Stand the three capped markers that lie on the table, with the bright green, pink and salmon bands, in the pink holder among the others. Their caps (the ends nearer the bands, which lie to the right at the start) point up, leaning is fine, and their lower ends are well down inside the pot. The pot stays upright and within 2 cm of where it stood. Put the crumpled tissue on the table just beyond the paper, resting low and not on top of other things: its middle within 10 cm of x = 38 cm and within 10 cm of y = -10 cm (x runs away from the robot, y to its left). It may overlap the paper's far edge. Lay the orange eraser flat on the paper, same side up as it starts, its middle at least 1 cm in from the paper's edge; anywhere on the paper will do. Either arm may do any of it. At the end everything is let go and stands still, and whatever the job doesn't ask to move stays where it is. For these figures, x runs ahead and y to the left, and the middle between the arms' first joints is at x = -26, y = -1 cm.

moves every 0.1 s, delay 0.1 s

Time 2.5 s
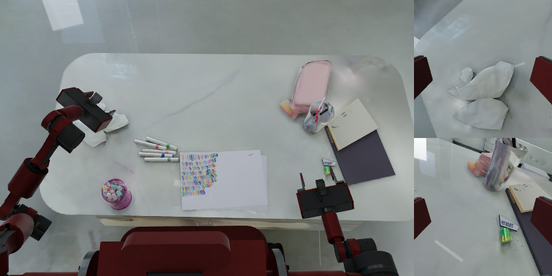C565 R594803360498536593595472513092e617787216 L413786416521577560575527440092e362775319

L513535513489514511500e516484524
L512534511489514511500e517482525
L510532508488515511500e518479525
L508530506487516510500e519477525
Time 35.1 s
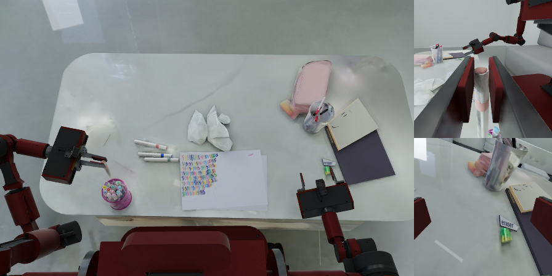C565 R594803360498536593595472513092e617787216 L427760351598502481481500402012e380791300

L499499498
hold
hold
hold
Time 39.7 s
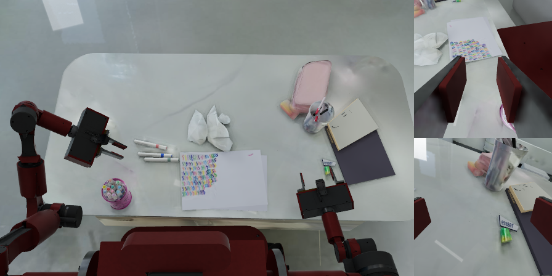C565 R594803360498536593595472513092e617787216 L438772365579559484479501402028e381780319

L503496504501500505500
hold
hold
hold
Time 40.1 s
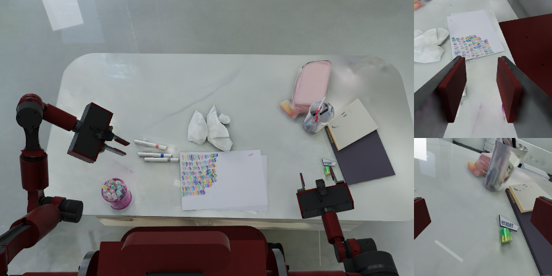C565 R594803360498536593595472513092e617787216 L439770366575565484478501402028e382776323

L505503502499500501500e502499502
L515513509497500504500e508496506
L528526517495500509500e515492512
L538538522495500515500e521487516
L542548523497500521500e526484519
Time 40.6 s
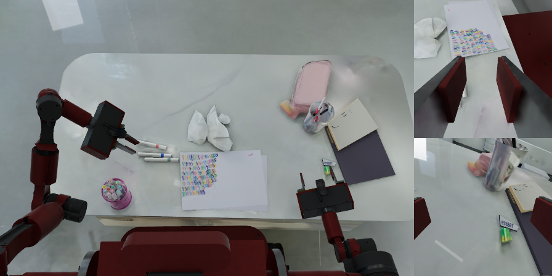C565 R594803360498536593595472513092e617787216 L448779372568571481479493402028e387774326

L539556523501501525500e530481519
L531558523505502527500e532480518
L521555524509503529500e532479516
L510544527513505528500e530479514
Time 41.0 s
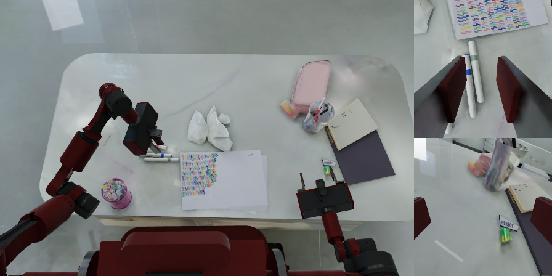C565 R594803360498536593595472513092e617787216 L462804382535592482481488402027e399767334

L502532527514505524500e525481511
L499520523512504518500e519486507
L498509515508503511500e512491504
L499502506503501504500e505496502
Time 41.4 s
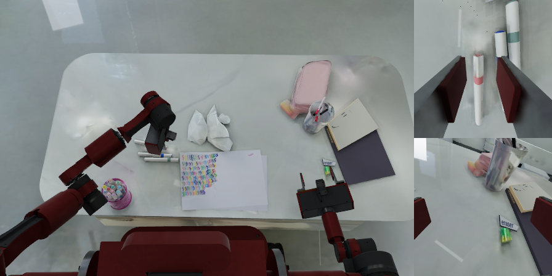C565 R594803360498536593595472513092e617787216 L463817392503600498477499403027e408760338

hold
hold
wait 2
L501502500
L501503500
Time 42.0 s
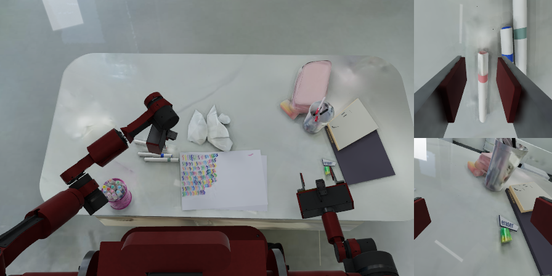C565 R594803360498536593595472513092e617787216 L463817393501600500477500403027e409759339

L501504500
L501504500
L500503501
L500503501
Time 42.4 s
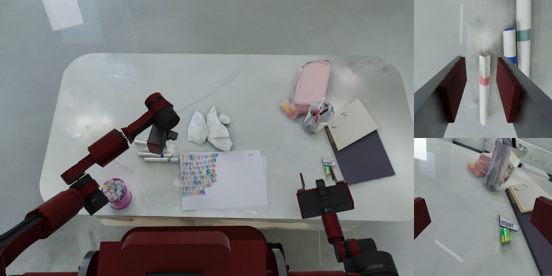C565 R594803360498536593595472513092e617787216 L463818393501600500477500403027e410759338

L501503500
L501503500
L500503500
L500502500
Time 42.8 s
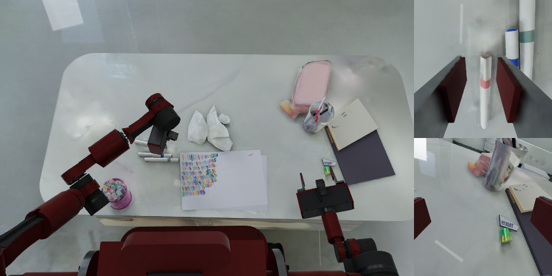C565 R594803360498536593595472513092e617787216 L464819394501600500477500403027e410759338

L501502500
L501503500
L501503500
L500503500
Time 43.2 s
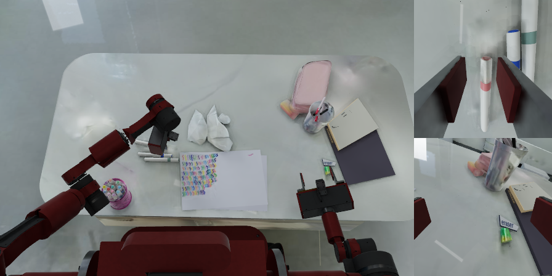C565 R594803360498536593595472513092e617787216 L464820394501600500477500403027e410759338

L500502501
hold
hold
hold
